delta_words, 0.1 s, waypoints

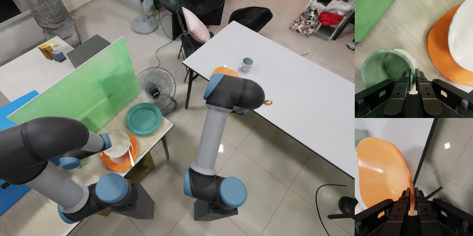R 321 1138 883, 23 79 57, -29 62 -73, 7. L -515 1110 377, 0 100 -1, 100 0 8, 8. Camera 1229, 1 87 49, 100 -1 0

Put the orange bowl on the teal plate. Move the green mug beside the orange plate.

R left 120 up 4 near 23 ccw 12 close 7 L right 0 tipaway 0 close 8
